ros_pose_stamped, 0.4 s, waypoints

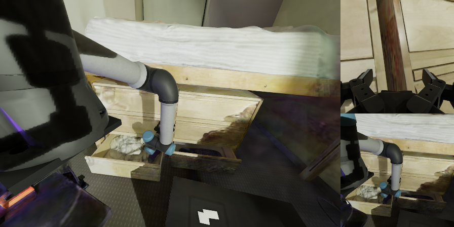R 673 61 -692, 93 -13 35, -8 -98 -16, 85. Camera -62 -218 -172, 82 31 -48, 39 -92 7
pose: {position: {x: 0.6732, y: 0.0606, z: -0.6918}, orientation: {x: -0.564, y: 0.089, z: -0.821, w: 0.014}}
gripper: {position: 0.0849}

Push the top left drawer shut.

pose: {position: {x: 0.6713, y: 0.0608, z: -0.6958}, orientation: {x: -0.561, y: 0.094, z: -0.822, w: 0.011}}
gripper: {position: 0.0850}
